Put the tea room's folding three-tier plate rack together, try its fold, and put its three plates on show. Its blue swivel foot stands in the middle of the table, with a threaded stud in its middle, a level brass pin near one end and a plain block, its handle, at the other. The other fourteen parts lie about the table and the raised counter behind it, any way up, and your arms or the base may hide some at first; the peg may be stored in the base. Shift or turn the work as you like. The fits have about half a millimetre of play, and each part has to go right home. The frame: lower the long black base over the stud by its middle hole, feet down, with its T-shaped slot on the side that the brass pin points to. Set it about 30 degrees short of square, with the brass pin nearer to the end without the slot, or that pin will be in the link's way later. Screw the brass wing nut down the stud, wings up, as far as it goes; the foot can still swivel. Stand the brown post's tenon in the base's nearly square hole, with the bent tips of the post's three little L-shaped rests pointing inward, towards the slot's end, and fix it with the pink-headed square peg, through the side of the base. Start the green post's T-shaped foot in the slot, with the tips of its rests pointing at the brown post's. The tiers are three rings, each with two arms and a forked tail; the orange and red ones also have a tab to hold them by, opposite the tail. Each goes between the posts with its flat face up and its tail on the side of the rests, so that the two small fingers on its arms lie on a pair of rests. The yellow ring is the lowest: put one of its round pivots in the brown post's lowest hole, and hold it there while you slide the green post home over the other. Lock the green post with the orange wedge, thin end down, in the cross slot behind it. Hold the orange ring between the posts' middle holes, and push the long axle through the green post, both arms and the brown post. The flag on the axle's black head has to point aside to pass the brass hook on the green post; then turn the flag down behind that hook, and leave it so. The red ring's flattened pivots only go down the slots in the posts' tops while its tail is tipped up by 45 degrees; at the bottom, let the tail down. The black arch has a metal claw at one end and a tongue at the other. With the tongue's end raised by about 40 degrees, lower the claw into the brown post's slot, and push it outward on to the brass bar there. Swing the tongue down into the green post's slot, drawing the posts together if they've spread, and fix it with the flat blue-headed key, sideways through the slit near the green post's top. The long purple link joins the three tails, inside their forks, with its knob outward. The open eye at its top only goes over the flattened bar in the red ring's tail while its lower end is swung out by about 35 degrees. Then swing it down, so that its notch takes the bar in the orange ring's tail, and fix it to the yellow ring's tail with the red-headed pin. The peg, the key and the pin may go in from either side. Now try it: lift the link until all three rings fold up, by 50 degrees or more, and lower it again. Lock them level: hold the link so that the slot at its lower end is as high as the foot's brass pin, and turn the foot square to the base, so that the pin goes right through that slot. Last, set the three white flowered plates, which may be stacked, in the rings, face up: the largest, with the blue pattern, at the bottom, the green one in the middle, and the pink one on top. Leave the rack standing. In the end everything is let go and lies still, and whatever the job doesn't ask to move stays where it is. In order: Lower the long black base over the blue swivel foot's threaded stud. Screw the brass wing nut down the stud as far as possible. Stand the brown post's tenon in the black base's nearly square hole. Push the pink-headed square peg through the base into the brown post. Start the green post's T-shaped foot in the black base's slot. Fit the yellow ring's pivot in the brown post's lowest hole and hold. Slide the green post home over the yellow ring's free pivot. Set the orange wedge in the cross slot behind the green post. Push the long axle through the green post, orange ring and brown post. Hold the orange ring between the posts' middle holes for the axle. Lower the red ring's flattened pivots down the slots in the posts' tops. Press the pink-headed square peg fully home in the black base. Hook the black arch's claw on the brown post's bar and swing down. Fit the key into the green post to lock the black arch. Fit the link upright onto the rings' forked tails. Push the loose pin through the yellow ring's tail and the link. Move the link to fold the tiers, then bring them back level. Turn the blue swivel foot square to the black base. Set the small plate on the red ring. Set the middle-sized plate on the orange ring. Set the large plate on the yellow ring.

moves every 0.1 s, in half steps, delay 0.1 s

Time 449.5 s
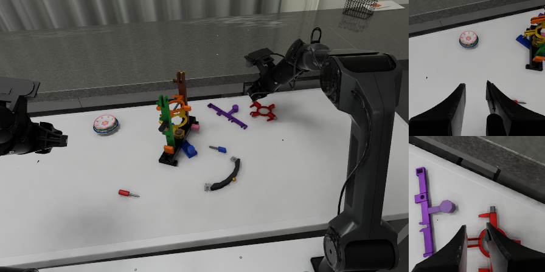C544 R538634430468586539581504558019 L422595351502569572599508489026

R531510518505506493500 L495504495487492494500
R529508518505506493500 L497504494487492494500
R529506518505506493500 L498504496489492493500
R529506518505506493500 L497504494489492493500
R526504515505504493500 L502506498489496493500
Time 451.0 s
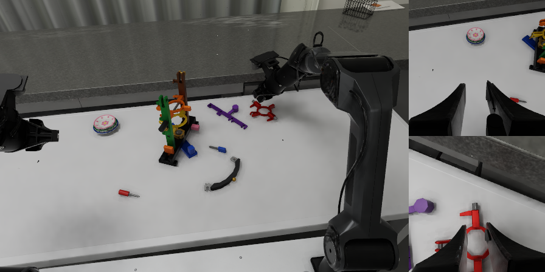C544 R543637433472587541584501554019 L419593349499572570600506496026

hold
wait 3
R495514505
R489524511500500498500
R488530514
R485530512
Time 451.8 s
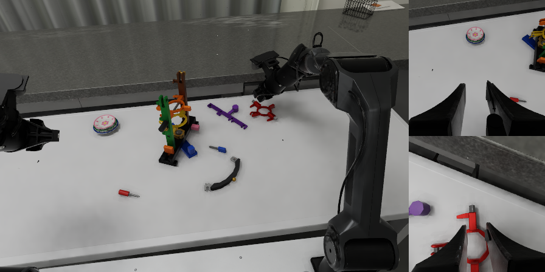C544 R544639435473587542584500554019 L420593349499572569600506496026

R485524508
R483518508502500500500
R485516508
R485516508
R485518506
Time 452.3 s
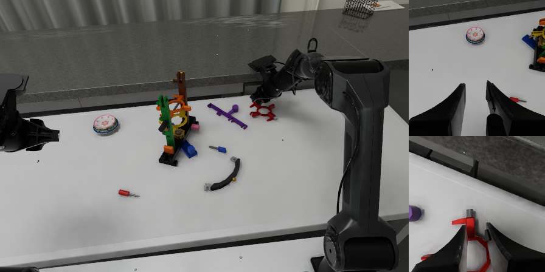C544 R543643437475587543585498553019 L420593349499572569600506496026

R485514506
R486512502
R488512498
R487512496
R487512496
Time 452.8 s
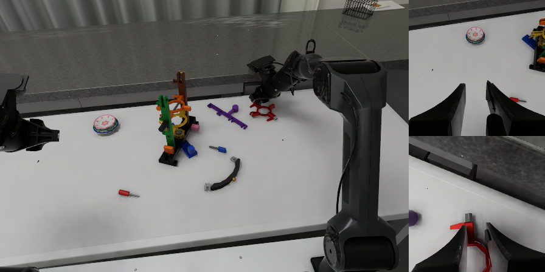C544 R543643438475586544585498553019 L420593349499572569600506496026

R487512496
R489512495
R491512495
R493510495
R495510493
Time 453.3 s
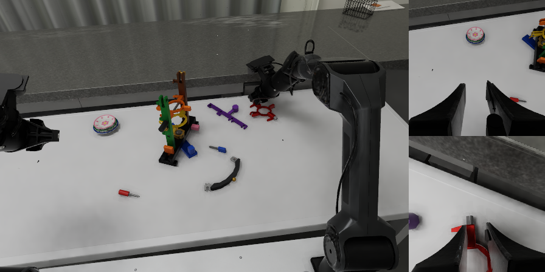C544 R542643439474586545585498553019 L420593349499572569600506496026

R495510495
R495508495
R497508494
R497508494
R497508494
R497506494
R497506494
R498506496
R499506496
R499506496
R506496501
R509486505
R509486505
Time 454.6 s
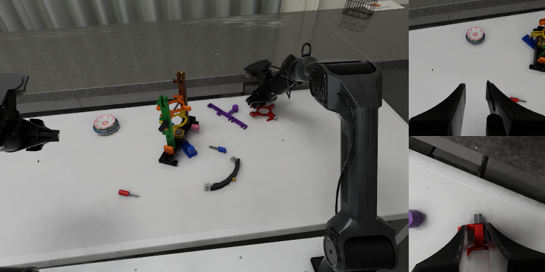C544 R540646437474587542584499554019 L420593349499572569600506496026

R509488505502502498482
R504488503502502498482
R504488503502500498491
R502488504504500498491
R502490504504500498491
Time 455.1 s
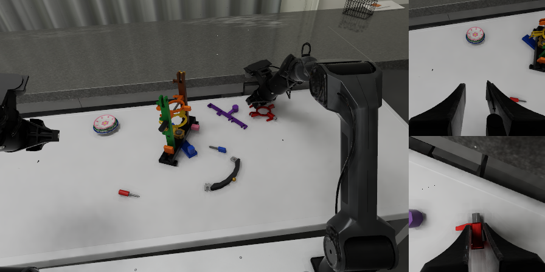C544 R540646437474587542584499554011 L420593349499572569600506496026

R502490504
R502490504
R501492504
R499492504
R499492504
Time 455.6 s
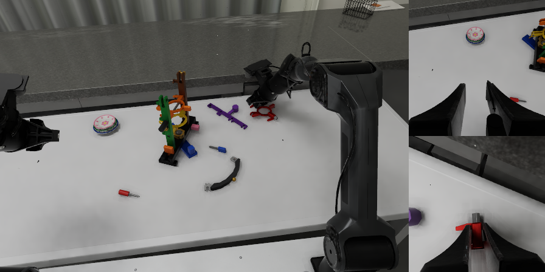C544 R541646437475587542584498554011 L420593349499572569600506496026

R501492504
R501494504
R501496504
hold
hold
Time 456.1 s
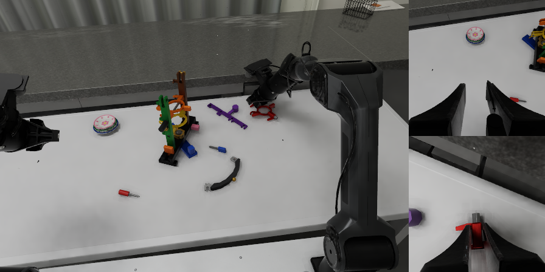C544 R541646437475587542584498554011 L420593349499572569600506496026

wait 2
L521492520504512503500
L540482541511526507500
L536480542511524507500
L543474549517528508500
L552470556519532510500
L544474547517526508500
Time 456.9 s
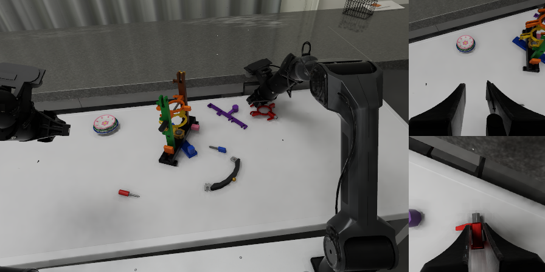C544 R541646437475587542584498554011 L426592356506570571598510482026

L549472548519526508500
L557470551523528507500
L548470544521524507500
L554470545523526507500
L561468549525528507500
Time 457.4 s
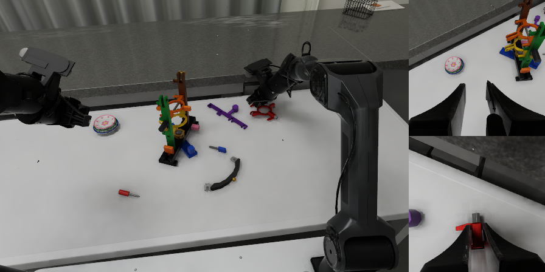C544 R541646437475587542584498554011 L435590365515565574592519465026

L554468541523524505500
L558466543525526507500
L566464544527528509500
L559466537527524507500
L563466538529524504500
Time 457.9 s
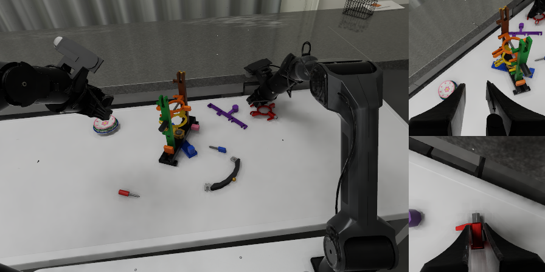C544 R541646437475587542584498554011 L447589374526560576582529450026

L570464539531524506500
L561464534529522504500
L565464534533522504500
L571464535535524508500
L562462528533520504500
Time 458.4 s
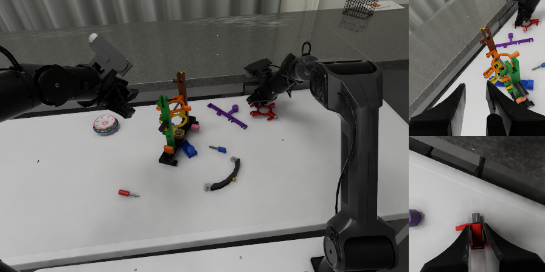C544 R541646437475587542584498554011 L460590382535553577570541441026

L564462528535520504500
L570464527539520507500
L561460522537516503500
L563464520539516505500
L569466521543518506500
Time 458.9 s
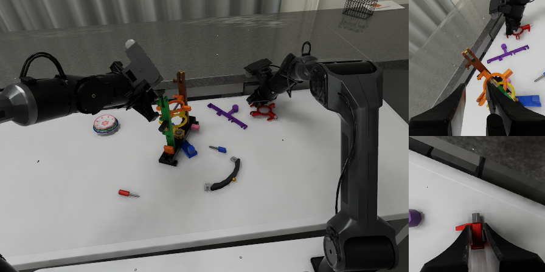C544 R541646437475587542584498554011 L473594388543545578556554438026

L556462515537514503500
R498476500 L556474511539514505500
R498452500500498502490 L563492506540516511500
R498458498 L550492500531512508500
R486448488 L547514490526512511500
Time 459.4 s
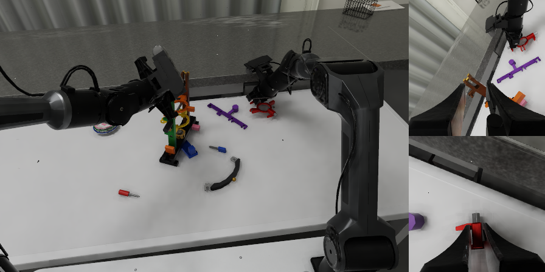C544 R540642438474586543584498553011 L485592393549528583545573448026

R473440479496496499490 L549536486522510515500
R475448479494496499490 L542542484518510514500
R456456471494492497490 L536558479514508516500
R443466463492492497490 L531576476509508519500
R432472456492490497490 L533590474507508523500
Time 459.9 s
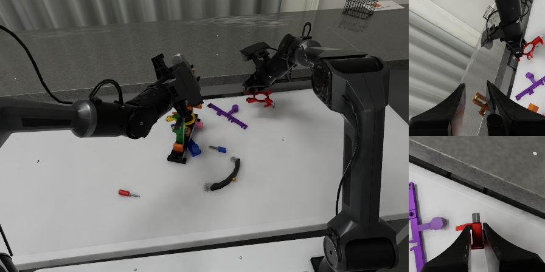C544 R535631436473587542583499555011 L494588395552510585538586467025

R447480467492492497490 L521596475497506521500
R449480464493494495490 L517610474493504523500
R444480457491494495490 L515622474491504527500
R441476451491494495490 L516634472492504529500
R452484460493494495490 L509634475484504528500
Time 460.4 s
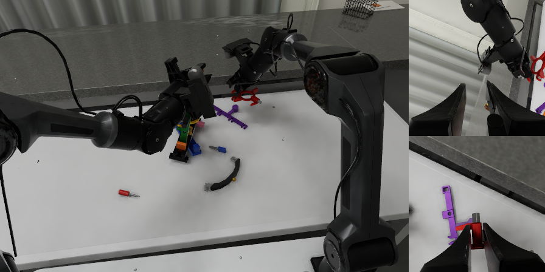C544 R521624428472589537580500560011 L501586393554491584532594489025

R454486458493494495490 L507640477482502529500
R474496469495496495490 L499642480473502528500
R469492462493496493490 L501646480476502529500
R480500470493498495490 L498644482469502526500
R471500463493498493490 L498650482471500528500
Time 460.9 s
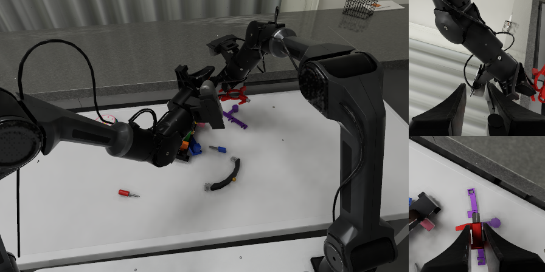C544 R513620423472589535578500562011 L505587390555484582527596500025

R483504474495498495490 L492648485467500526500
R487504476495498495490 L489644489467498526500
R496510482495498495490 L481644494461498523500
R500514488495498495490 L479642497456498522500
R489508477495498493490 L488648500459498524500
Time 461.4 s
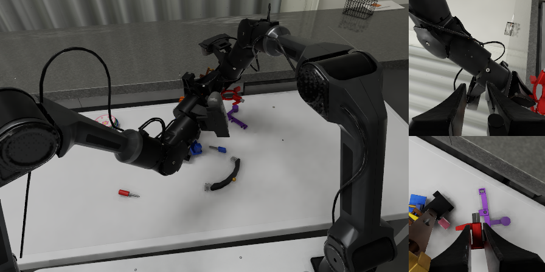C544 R509617420473590534578500563011 L508588388556480580524597508024

R489508477495498493490 L488650498459498525500
R482504470495496493490 L492646499463498525500
R476500467495496495490 L496646501463500525500
R476502473498496496490 L494646501459500524500
R479504480 L492646499454500522500
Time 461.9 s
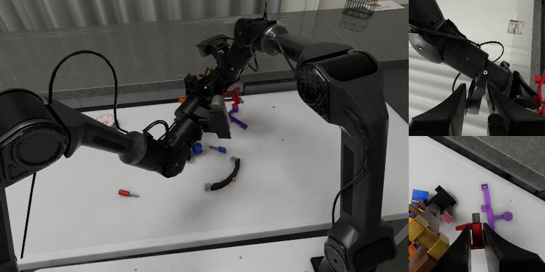C544 R509617417476591533579498562011 L508588388555476580521597514024

R479506480498494498490 L490646499452502522500
R477506481498494498490 L488646500452502520500
R477506481498494498490 L488646500452500520500
R480506482496494499490 L488646500452500520500
R482506482496494499490 L488646500452500520500
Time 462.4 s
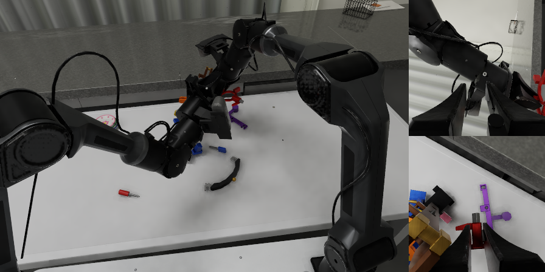C544 R509617417476591534578497562011 L509588388555476580521597515024

R484506484494496501490 L488646500452502520500
R486506484494496501490 L488646500450502521500
R486506484494496501490 L488644500450500521500
R486506484494496501490 L488646500450502521500
R486506484494496501490 L488646500450502521500
R486506484494496501490 L488646500450502521500
R500500500500500500490 L500500500500500500500
hold
L500524502492500503500
R497502494 L498528500488502502500
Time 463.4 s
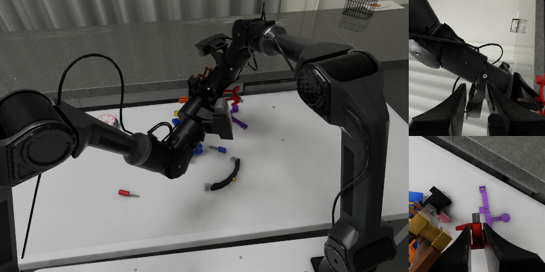C544 R508616418477591535578496562011 L509588389555474580519596518024

R497502494 L496528501486502502500
R497502494 L496528501486502502500
R497502494 L496528501486502502500
R497502494 L490526503480502499500
R497502494 L482526504473502497500
R499502496 L478526505469502494500
R499502496 L474526505465502494500
R499502496 L471526506465500494500
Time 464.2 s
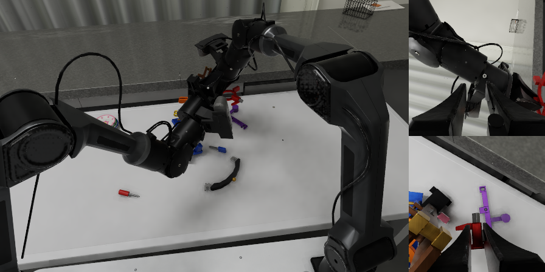C544 R508616418476591535578496562011 L509588389554476580521597514024

L469526506465500494500
L467526506465500494500
R504502499 L466526504465500494500
R506502501 L464526505465498494500
R506500501 L464526505467498494500
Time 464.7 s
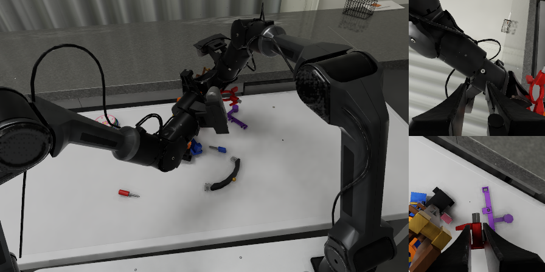C544 R507616417475590535578497562011 L506588390554485583525597501024

R508500503 L468526502473498495500
R509502505 L474526501480498499500
R508502503 L478526501484498500500
R506502503 L478524501484498500500
R506502503 L478524501484498500500
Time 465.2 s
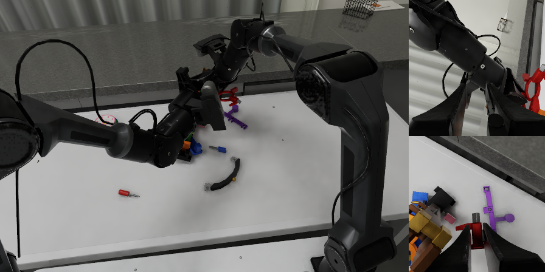C544 R507616417475591534578498562011 L505589390554489584527596495024

R506502503 L478524501484498500500
R506502503 L478524501486498502500
R506500503 L478524501486498502500
R506500503 L478524501486498502500
R504500503 L480524501486498502500
R502500504 L478524501486498502500
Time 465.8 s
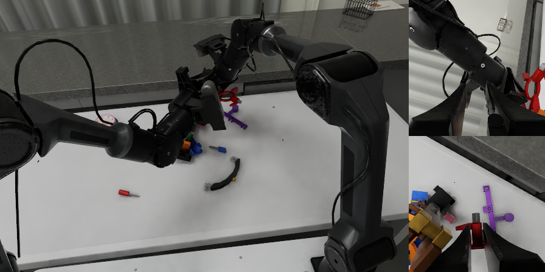C544 R507616417476591534578498563011 L505589390554489584527596495024

L480524501486498502500
L480524501486498502500
L480524501486498502500
R506498503 L480524499486498502500
R513496504 L480524499486498502500
R521494507 L480524501486498502500
R525492507 L480524501486498502500
R531490508 L480524499486498502500
R534488516502506504490 L482526498486500502500
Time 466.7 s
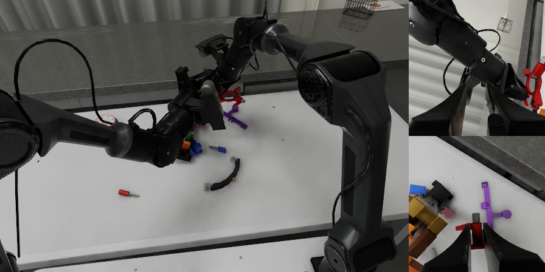C544 R510616415477592532576497565011 L504588390553489584528596495024

R533490518505506505490 L478526499480500499500
R529492518503506506490 L472526500473500497500
R522494517503506506490 L469526498469500496500
R518494516502506504490 L467528496469500496500
R510494515504506503490 L465528496469498496500
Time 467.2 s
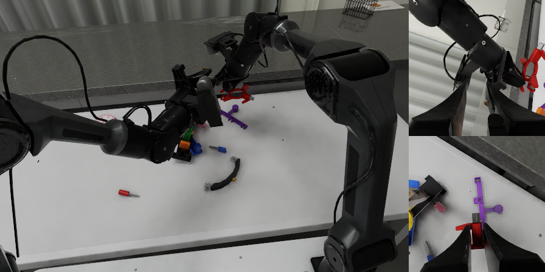C544 R515615416477592531576497565011 L503589391553494584530595488024

R506494515505506505490 L465526496469498494500
R504494516505506505490 L465528496469498494500
R504494516505506505490 L465528494471498494500
R504494518505508505490 L467528492471500496500
R504496516504506503490 L469530492471500496500
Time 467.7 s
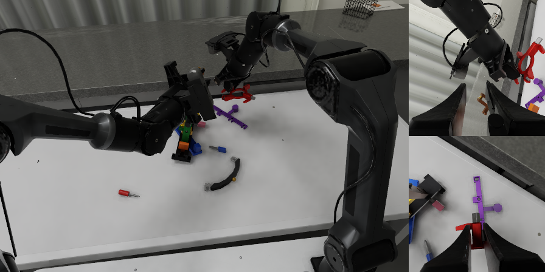C544 R516614416476592532576497565011 L498589392552502585535591476024

R502496512504504503490 L469530492471500496500
R499498508 L472530489471502496500
R501500506 L474530487471502498500
L474532487471502498500
L476532487471502498500
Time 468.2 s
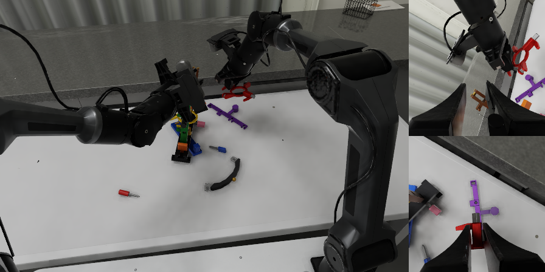C544 R516614418476591534577497563011 L494590393551510585539586467024

L476532485471502496500
L482530484478502499500
L490528483482502502500
L494526485486502504500
L494526485488502504500
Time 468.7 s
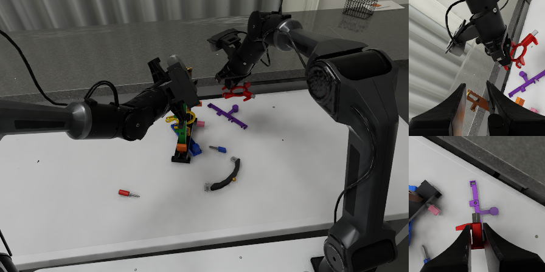C544 R516614418476591534577497563011 L491591393551515584542581460024

L494526485488502504500
L494526485488502504500
L494526485488502504500
L494526485488502504500
L496526484488502504500
L496526482488502504500
L496526484488502504500
L494526485488502504500
L494526485488502504500
L488526483488502504500
L484526484488502504500
L482526482488502504500
L479526480490502503500
L479526480490502503500
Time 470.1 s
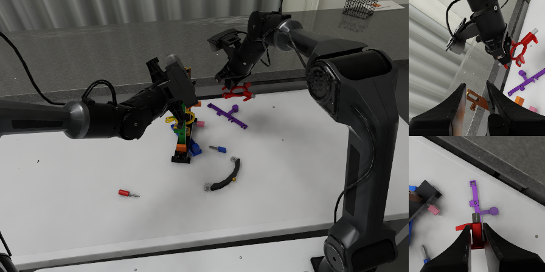C544 R516614418476591534577497563011 L490591393551516584542581459025

L477526481490502503500
L479522480490502503500
L481518480490502503500
L487510479490502503500
L493502477490502501500
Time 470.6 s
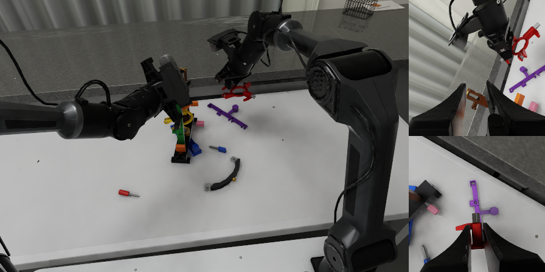C544 R516614418476591534577497563011 L487591394551517584542581459025

L499488474490502501500
L503474473492502501500
L506458471494502499500
L508442469
L506432471
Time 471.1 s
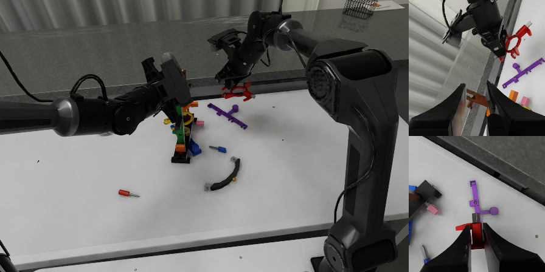C544 R516614418476591534577497563011 L488592392550525583539579453025

L506422471507502495500
L501424480511502493500
L498426484515500490500
L496432488515500490500
L494432489515500492500
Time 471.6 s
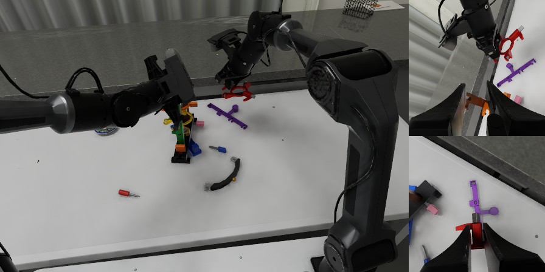C544 R516614418476591534577497563011 L489591389550529581537577449025

L494432489515500490500
L494434489515500490500
L497444490513500492500
L498464496509500495500
L498480500506500497500
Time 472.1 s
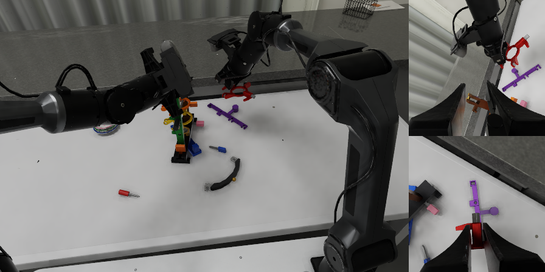C544 R516614418476591534577497563011 L489584388552524582539579452025

L498492502
L498496502
hold
hold
hold
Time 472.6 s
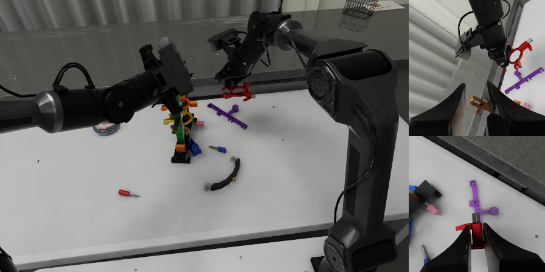C544 R516614418476591534577497563011 L489582388552522582540579453025

hold
L520510481487508496518
L541520460475518491518
L549536445462520491508
L552550435455520492500
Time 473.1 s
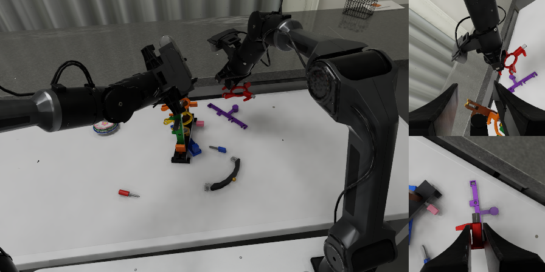C544 R516614418476591534577497563011 L492583385556525579541574447042

L540558434451512494500
L528560438449504495500
L519560443449496495500
L515560448449492493500
L518560449450486488500
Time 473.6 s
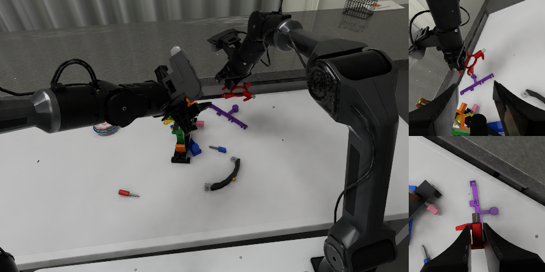C544 R516614418476591534577497563011 L499593372561546564544548424043

L520560451452484488500
L528562454453486482500
L535566457453486480500
L540568463456486475500
L544566466460486471500
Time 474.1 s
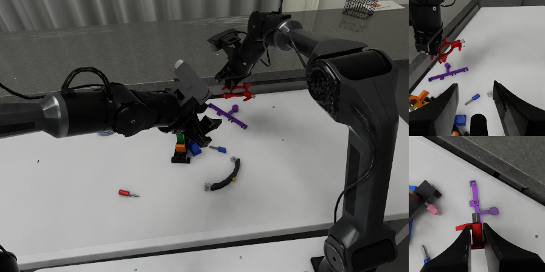C544 R516614418476591534577497563011 L504599365562553558556522420043

L542562478466482468500
L535556491472480467500
L519552506478476471500
L506548513485472476500
L490548519490470485500
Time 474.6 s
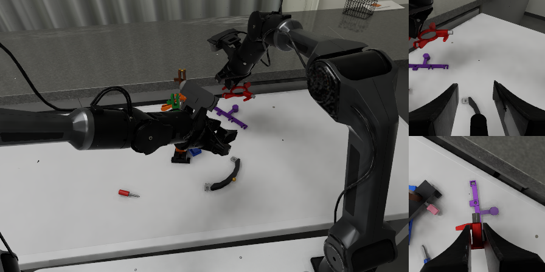C544 R516614418476591534577497563011 L512608364567546559569492428043

L483548522493468489500
L473550524493468495500
L467552522494468499500
L464552517492472503500
L463552513493476505500
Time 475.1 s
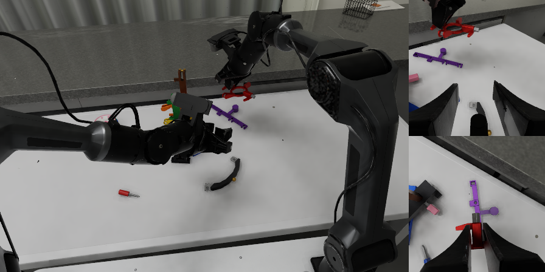C544 R516614418476591534577497563011 L508613370556542571582485444043

L463550507493478507500
L464550503495480507500
L464550501493482509500
L464550501493482511500
L462550499494484513500
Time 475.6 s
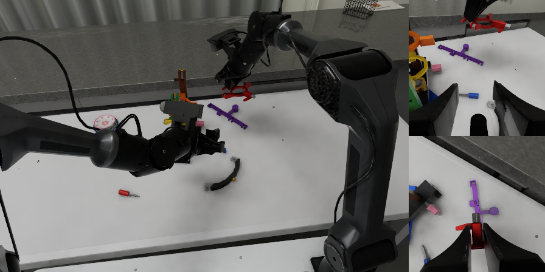C544 R516614418476591534577497563011 L501618374543543580590485460043

L461552495494484513500
L459552493492484513500
L459552491492484513500
L456554490492484515500
L456554490492484517500
